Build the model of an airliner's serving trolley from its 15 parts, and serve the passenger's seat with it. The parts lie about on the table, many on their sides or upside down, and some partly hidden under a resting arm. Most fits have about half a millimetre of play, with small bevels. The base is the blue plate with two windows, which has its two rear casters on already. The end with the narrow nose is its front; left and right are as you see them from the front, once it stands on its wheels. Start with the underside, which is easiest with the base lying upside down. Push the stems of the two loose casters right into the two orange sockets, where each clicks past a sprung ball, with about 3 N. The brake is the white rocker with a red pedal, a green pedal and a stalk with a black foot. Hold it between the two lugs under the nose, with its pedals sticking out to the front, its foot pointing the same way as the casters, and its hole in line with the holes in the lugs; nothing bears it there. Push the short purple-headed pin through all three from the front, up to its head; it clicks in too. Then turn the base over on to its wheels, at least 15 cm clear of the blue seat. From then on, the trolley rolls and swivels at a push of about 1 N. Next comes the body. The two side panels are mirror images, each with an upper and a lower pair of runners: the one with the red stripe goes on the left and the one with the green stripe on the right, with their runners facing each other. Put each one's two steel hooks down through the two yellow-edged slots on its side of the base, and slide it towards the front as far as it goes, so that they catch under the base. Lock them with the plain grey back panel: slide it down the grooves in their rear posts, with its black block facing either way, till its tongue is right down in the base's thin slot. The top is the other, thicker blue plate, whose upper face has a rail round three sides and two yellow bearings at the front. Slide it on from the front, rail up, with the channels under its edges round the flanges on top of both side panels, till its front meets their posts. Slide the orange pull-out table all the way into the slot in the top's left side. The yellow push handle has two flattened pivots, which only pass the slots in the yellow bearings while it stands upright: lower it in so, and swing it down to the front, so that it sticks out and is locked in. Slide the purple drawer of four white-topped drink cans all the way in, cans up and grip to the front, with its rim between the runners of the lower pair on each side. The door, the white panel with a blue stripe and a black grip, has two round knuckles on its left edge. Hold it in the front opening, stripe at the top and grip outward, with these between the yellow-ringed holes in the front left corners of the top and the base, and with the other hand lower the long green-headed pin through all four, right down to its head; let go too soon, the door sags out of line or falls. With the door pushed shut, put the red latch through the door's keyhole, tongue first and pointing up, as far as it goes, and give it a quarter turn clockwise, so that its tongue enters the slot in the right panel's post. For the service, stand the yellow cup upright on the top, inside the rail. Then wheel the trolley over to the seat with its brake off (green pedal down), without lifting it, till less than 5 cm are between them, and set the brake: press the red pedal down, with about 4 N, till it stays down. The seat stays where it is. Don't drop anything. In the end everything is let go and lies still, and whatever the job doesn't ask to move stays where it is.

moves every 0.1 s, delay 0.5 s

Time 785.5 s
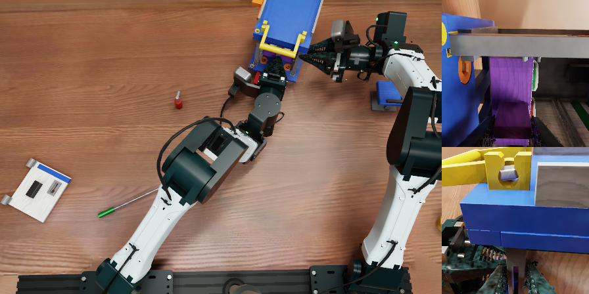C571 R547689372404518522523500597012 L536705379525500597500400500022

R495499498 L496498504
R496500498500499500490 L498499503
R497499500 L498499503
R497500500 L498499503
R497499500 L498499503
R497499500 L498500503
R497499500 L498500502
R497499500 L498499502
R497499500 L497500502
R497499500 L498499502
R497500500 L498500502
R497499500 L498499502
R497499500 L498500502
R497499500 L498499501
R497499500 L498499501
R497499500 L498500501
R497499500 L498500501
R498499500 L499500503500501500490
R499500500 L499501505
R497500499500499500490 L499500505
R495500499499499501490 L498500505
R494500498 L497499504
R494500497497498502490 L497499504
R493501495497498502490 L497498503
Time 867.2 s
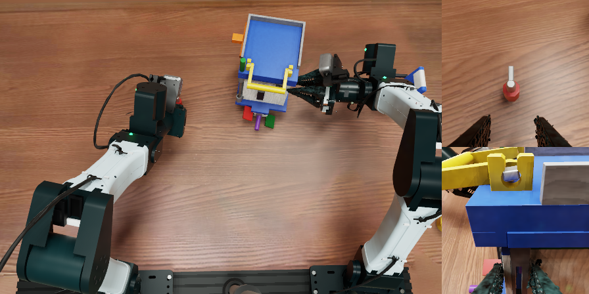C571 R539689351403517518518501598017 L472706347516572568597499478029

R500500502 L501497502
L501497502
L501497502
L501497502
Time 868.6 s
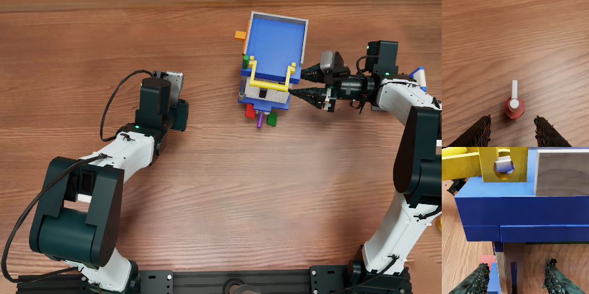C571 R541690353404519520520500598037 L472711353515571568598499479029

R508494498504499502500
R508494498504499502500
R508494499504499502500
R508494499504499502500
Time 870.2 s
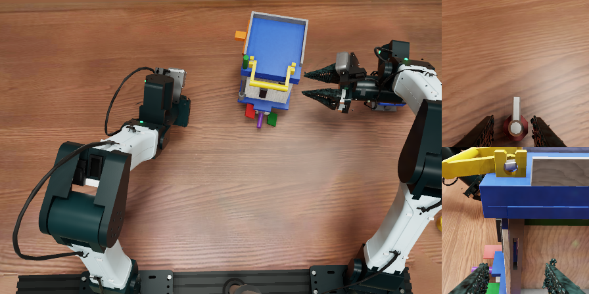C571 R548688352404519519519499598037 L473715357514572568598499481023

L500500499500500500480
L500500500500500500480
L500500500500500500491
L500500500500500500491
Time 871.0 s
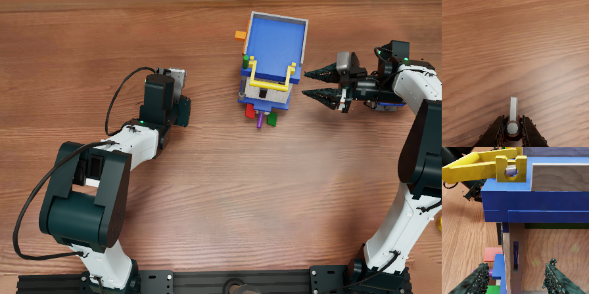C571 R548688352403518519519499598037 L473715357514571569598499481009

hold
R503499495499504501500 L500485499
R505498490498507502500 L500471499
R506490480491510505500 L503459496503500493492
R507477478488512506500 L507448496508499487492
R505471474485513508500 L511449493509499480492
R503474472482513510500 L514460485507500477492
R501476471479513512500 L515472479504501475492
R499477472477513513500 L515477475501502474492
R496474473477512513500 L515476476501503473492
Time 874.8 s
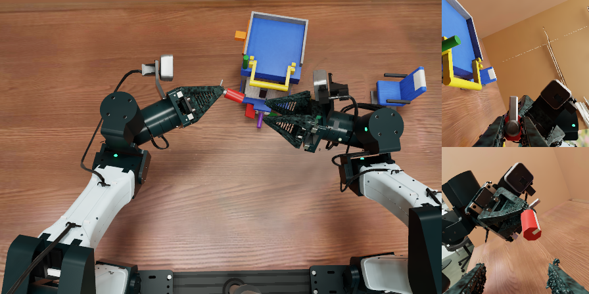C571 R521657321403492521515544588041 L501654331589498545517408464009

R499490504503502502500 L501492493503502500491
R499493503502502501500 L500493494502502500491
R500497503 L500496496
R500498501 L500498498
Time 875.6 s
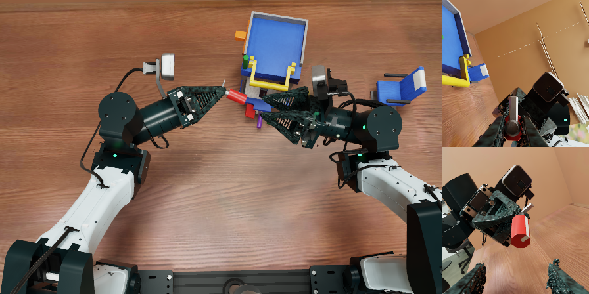C571 R520654322403490521515543589041 L502651329591496542514408462009

R500498499
R500498499
R500498499
R500498499
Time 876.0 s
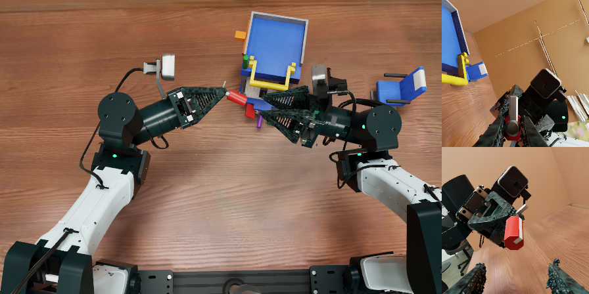C571 R520654323403490522515544588041 L502651329591496541513408462009

hold
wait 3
R490499502
R482497503499500499500
R479496505499501499500
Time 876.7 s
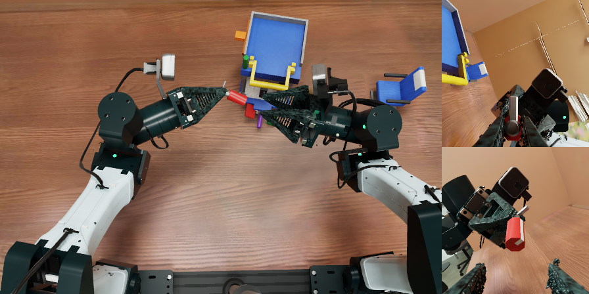C571 R520654323403490522515543589041 L502651329591496541513408462009

R487494505502503500500
R490494506503504501500
R491497506501503500500
R491498506
R492498506
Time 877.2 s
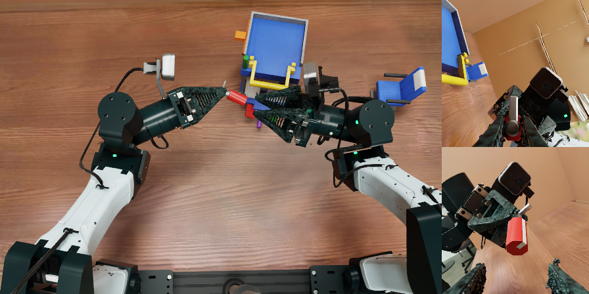C571 R516654323402492520514546587041 L502651329591496541513408462009

R493498505
R492500505
R492501506
R494502506
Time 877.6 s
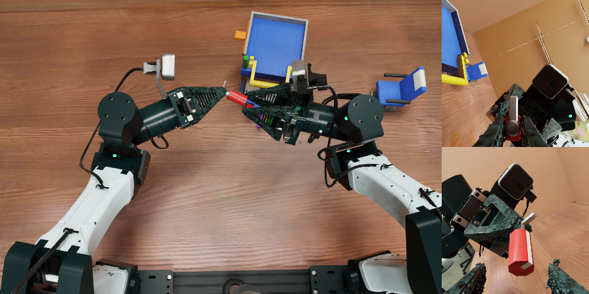C571 R512653324402492521515546588041 L502651329591496541513408462009

R497504506
R499507505
R499507505
R499507505
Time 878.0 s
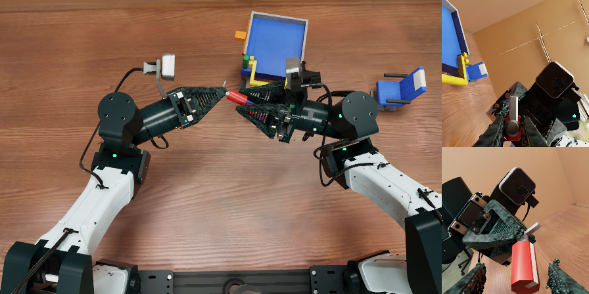C571 R509651324403492521515544588041 L502651329591496541513408462009

R499507504
R499506503498501500493
R499504502499500500493
R500502501
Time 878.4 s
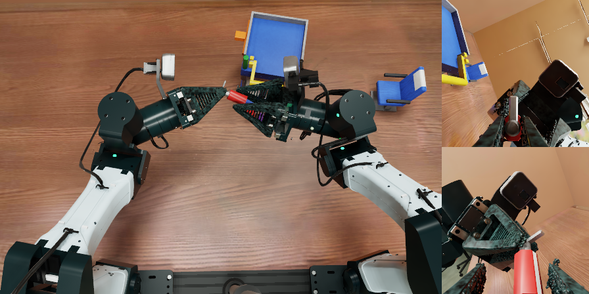C571 R508650324403491521516543589041 L502651329591496541513408462009

hold
hold
hold
R500500499500500500493
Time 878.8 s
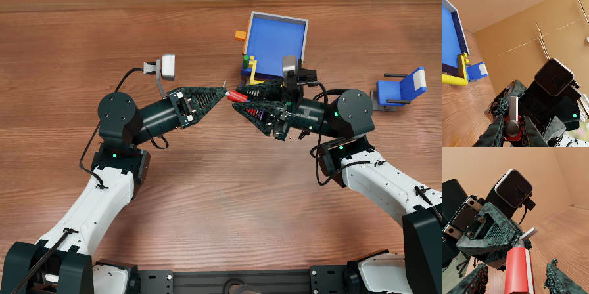C571 R508652325403492522517545588036 L502651329591496541513409462009

R500500499500500500493
hold
hold
hold
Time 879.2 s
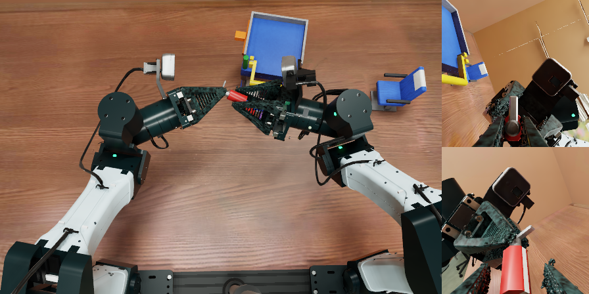C571 R507652326403492522517545588035 L502651329591496541513409462009

hold
R500500499500500500480
R500500499500500500480
R500500499500500500491
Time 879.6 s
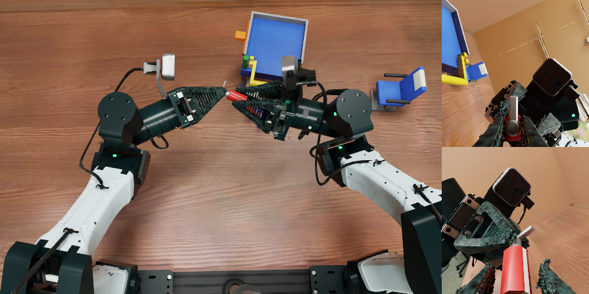C571 R507652326403492522517545588028 L502651329591496541513409462009

R500500499500500500492
R500500499500500500492
hold
hold
hold
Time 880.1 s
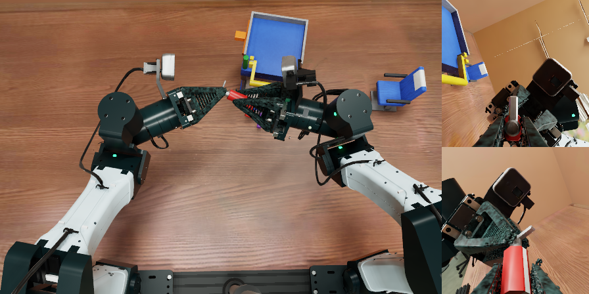C571 R507652326403492522517545588017 L502651329591496541514409462009

hold
hold
L500500499500500500531
L500500500500500500531
L500500500500500500521
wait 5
L493501497
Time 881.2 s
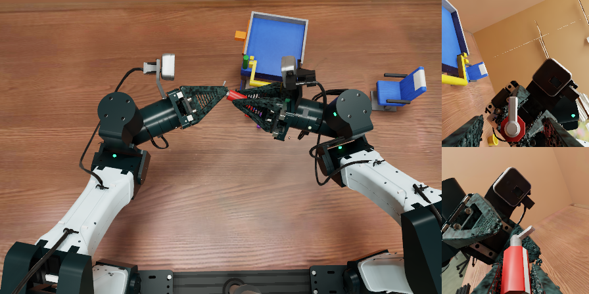C571 R507652325403492522516545588017 L502651329591496541513409462039

L486501495
L483502492
L483506490
L486511489497501501500
L489515489496501501500
L490515490496501500500
L491516491496501500500
L491515492495501500500
L491513492496501500500
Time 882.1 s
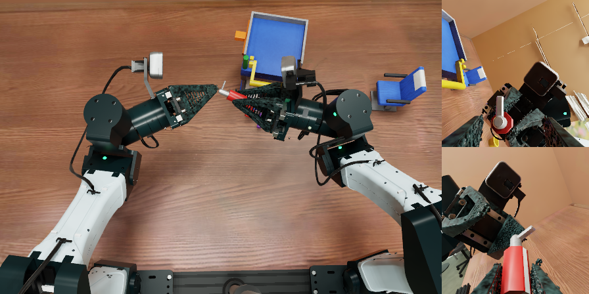C571 R507652325403492522517545588017 L497648328591494542514410458039

L493512493496501500500
L496513494495501500500
L498514495495501500500
L498514496495501500500
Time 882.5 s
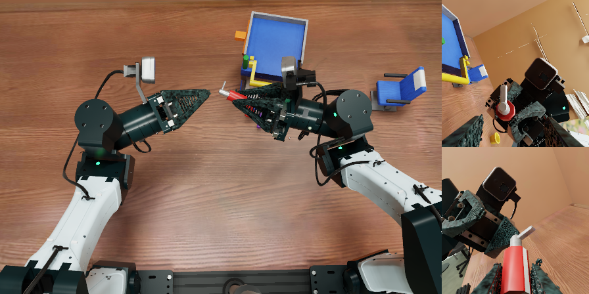C571 R507652325403492522517545588017 L494648326591495542514410459039

L498514496495501500500
L498514496495500500500
L499511497496500500500
L499506499
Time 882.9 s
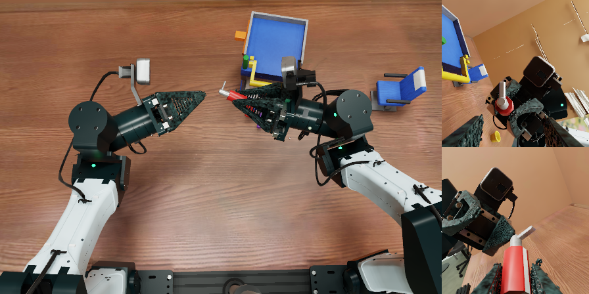C571 R507652325403492522517545588017 L492648325591495542514410458039

L499502500
L500502500
hold
hold
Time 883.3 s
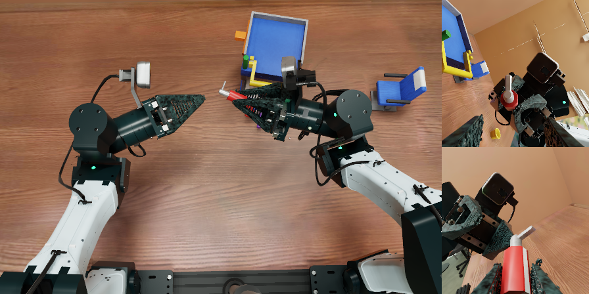C571 R507652325403492522517545588017 L492650324591496541514409460039

hold
hold
R503505496502505495490 L501498503500499503500
R506511492504511490490 L501496506500499506500
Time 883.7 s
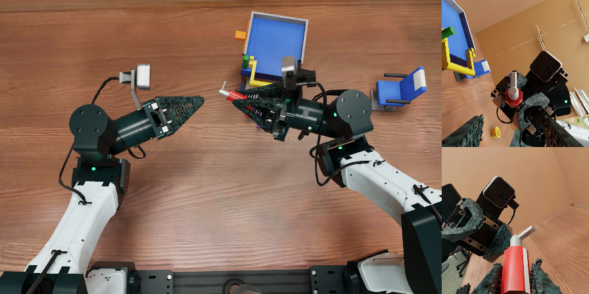C571 R507652325403492522517545588017 L492651324591496541514409461039

R508511489510515487490 L502488510506498509500
R509510491514516486490 L502476513513497512500
R510514496515518484490 L503474516515496514500
R511519498514519483490 L504474519516496515500
R512520500513520483490 L507476522516496517500
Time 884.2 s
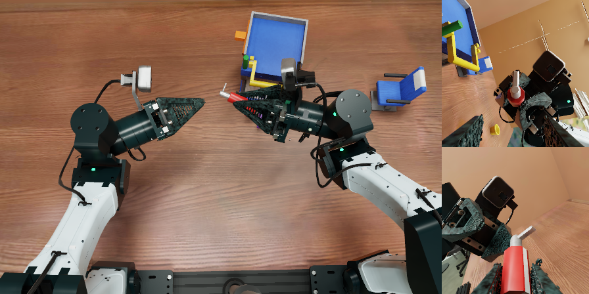C571 R508655324403497525520548585017 L492654324591501542515406468039

R513521502512520482490 L508479525515496518500
R515523505511521482490 L509484529514495519500
R516524506511522481490 L510489532512494520500
R517525507510522481490 L512491534511494521500
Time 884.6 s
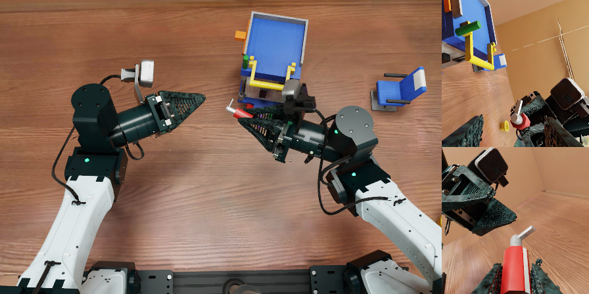C571 R511659319408509539540537584017 L492654327589512543526407473039

R518526508509523480490 L512491536511493521500
R520526510509523480490 L513493538511493521496
R521526511508524480490 L513495539510493522500
R521526512508524480490 L514497539509493522500
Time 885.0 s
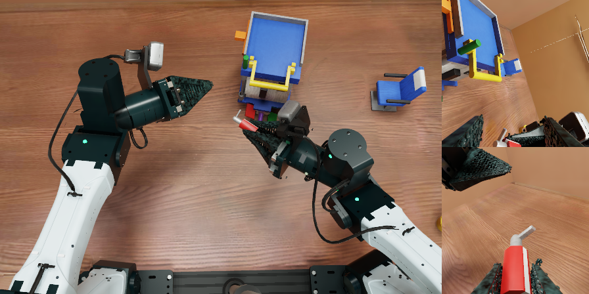C571 R513666316420519556559520578017 L495650332585524546542415469039

R521524513508524481490 L515498539509492522500
R521527514507524480490 L515500539509492522500
R522528513507524479490 L514502539508492522500
R521527513507524479490 L513504539508492522500
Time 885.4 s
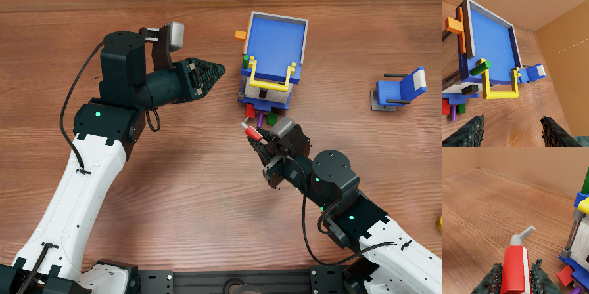C571 R517674316436527572575500566017 L499650340577539551559426468037

R522525513506524479490 L512505538508492522500
R522524514505524478490 L512506536507493522500
R521520514506523479490 L511507535507493521500
R517514516507522480490 L510507534507493520495
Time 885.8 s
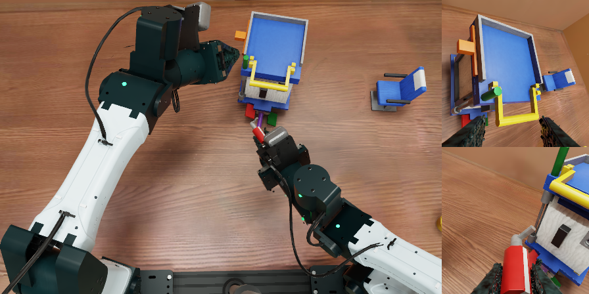C571 R520681318458529586585481549017 L505651349564553556575441469036

R514509517507522481490 L509509531507493520495
R511504519508522481490 L507509529506494519500
R509501520508521482490 L507510527506494518500
R509500520507521482490 L505510525506494517500
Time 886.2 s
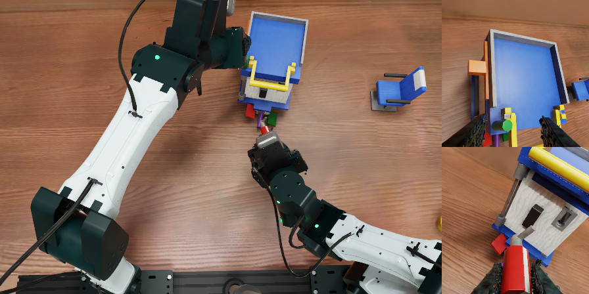C571 R525689322483529594587460528017 L510655358549563560587459472036

R508500519506519482490 L504509522505495516500
R506499514504514486490 L503505517504496512500
R505500513502509490490 L503504515504497510500
R503500513501506494490 L503503513504498509500
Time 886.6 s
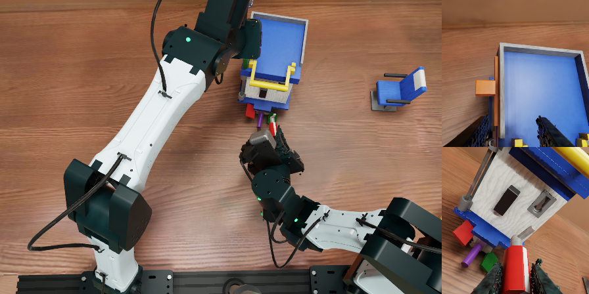C571 R529693326508522597582443507017 L513659366534569564594476476031

R501501515500504497490 L504504512504498508500
R501502515500503498490 L505505510503499507500
R500502515 L504503508503499506500
R499503516 L504501507502500504500
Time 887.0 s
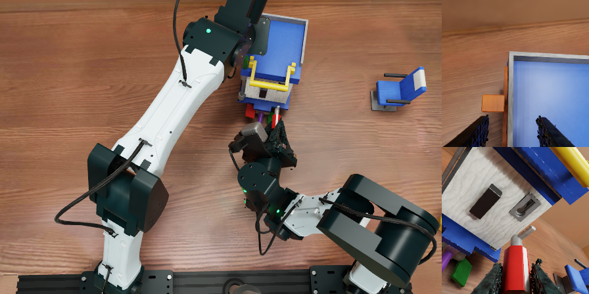C571 R531693331525513596572432491017 L514663371521572566597489480031

R498503516 L505500506502500503500
R496503514 L505500505502500503500
R495503511 L505501505502500503500
R495503510 L505501505502500503500
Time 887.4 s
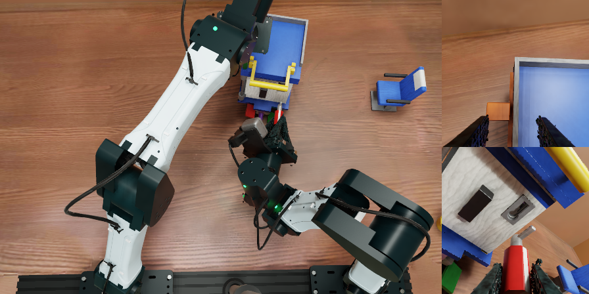C571 R532692333529511595570429487017 L514664373516572567598495482031

R495503509 L505501504
R495503509 L503500502
R495503509 L501499501
R496503507
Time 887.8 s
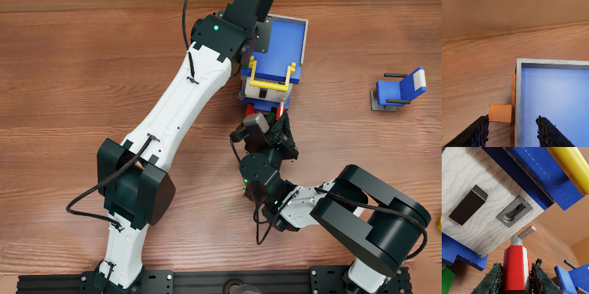C571 R533692335531511595569429486017 L514664373515572568598497482031

R497502504
R498501502
hold
hold
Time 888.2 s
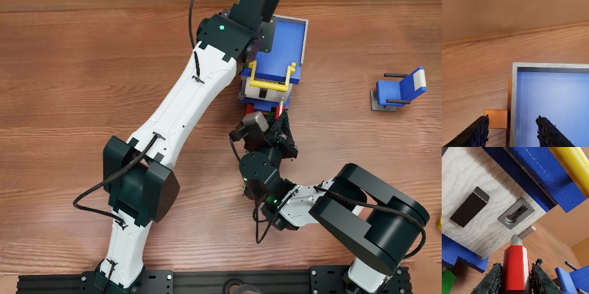C571 R533693336530511595569429486017 L515665374513571569598499482031

hold
hold
R501500501 L501509508
R501500502 L502515514
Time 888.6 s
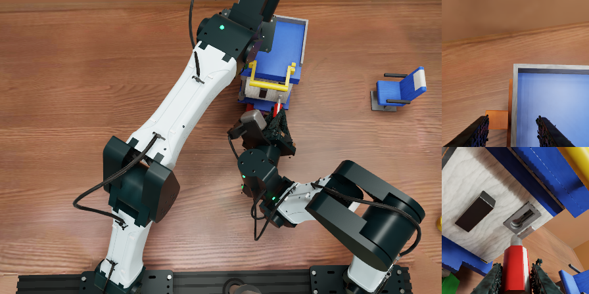C571 R532693337529512595569429487017 L515664374513571569598499482031

R501500503 L501519517
R500500503 L501517517
R500500503 L502510515
R500500503 L500504513
R500500503 L499502512
R500500502 L498503512
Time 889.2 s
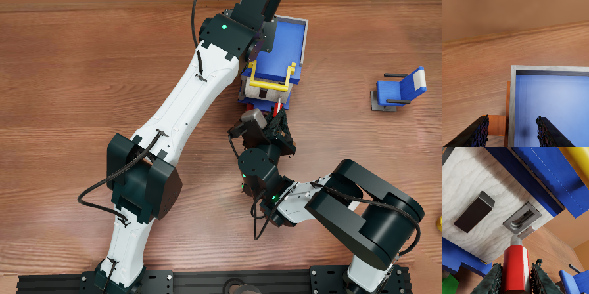C571 R532693338530511595569429487017 L516667376513572568598500482031

R500501502 L497504512
R500501502 L497504510
R501501503 L497502508500500498494
R501500503 L497499506501500497494
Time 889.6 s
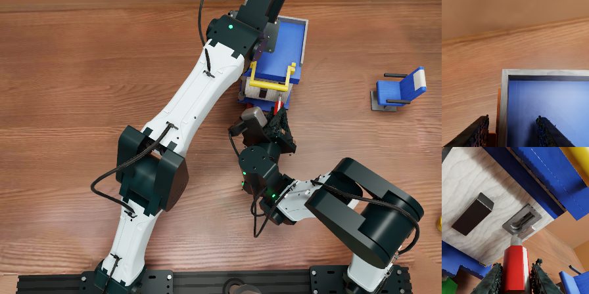C571 R532693339530511595569429487017 L518672379512572568598501481031

R501500504 L497499505501500498492
R500500504 L496500504500500498494
R500500503 L495501503500500498491
L496501503500500499494
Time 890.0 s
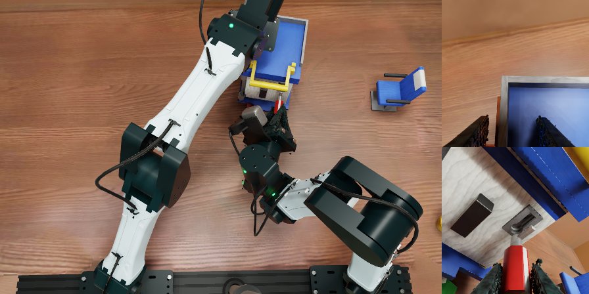C571 R533693340530511595569429487017 L518674381512572568598501481030

L498502501
L500503498
L500503498
L500503498
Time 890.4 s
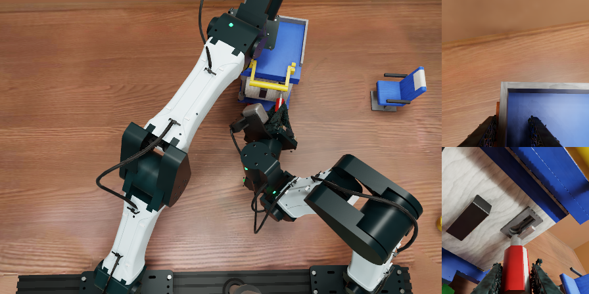C571 R533693341530511595569429487017 L518673382513571569598500481019

L500502498499500500485
L500501499499500500485
hold
L500500499500500500496
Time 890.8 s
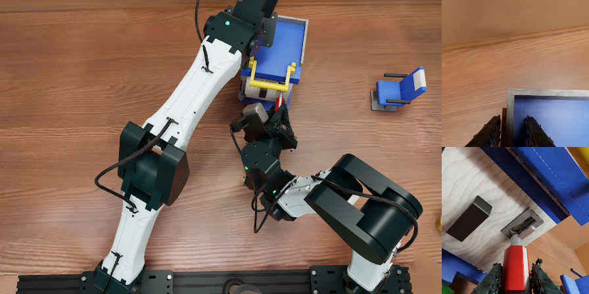C571 R533693341530512595569429487017 L517673383514571569598499482015

L500500499500500500495
hold
hold
hold
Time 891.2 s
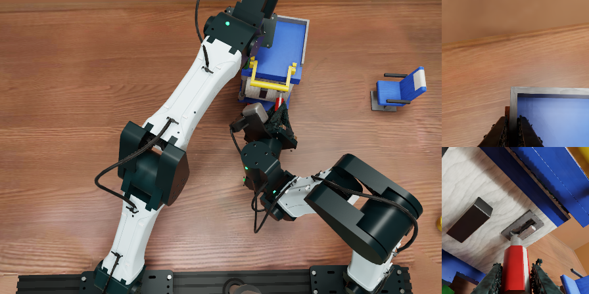C571 R533693341530512595569429487017 L517673383514571569598499481005

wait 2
R500501500501501500490
R500501501
R500502501
hold
R501500500500502500490
R502501500
R502501500
R503502500
R503501501
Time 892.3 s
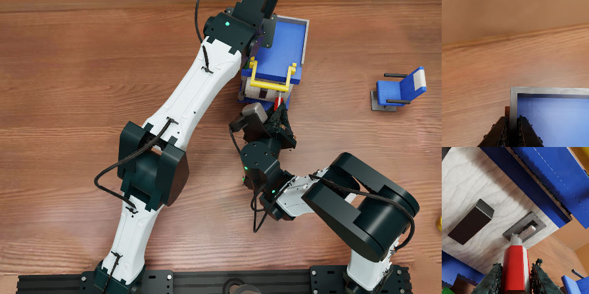C571 R533694342529511595569429487017 L517673383514571569598499481005

R502500502
R502500503
R501500503
R501501503
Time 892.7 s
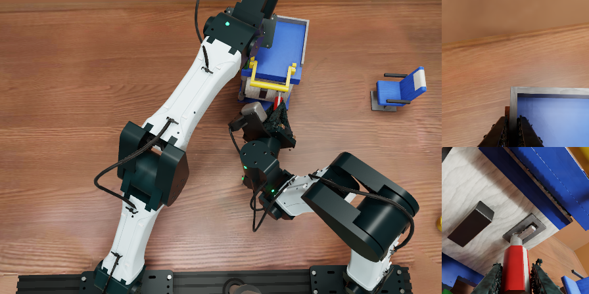C571 R532694342530511595569429486017 L517673383514571569598499481005

R501501504
R501501504
R500501504
R500500504
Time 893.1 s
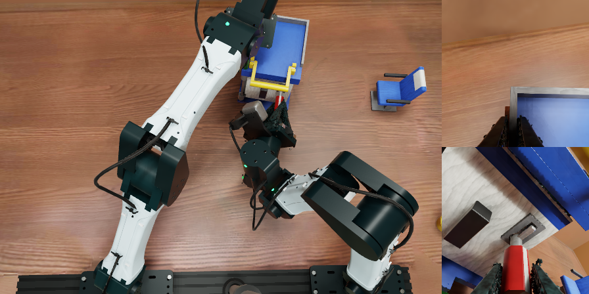C571 R533694342531511595569429485017 L517673383514571569598499481005

R500500504
R500500503
hold
hold
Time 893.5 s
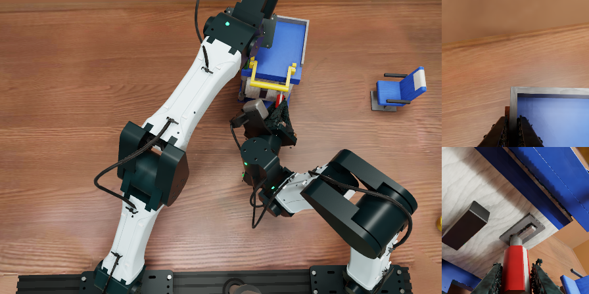C571 R533694343532511594569429485017 L517673383514571569598499481005

hold
hold
hold
hold
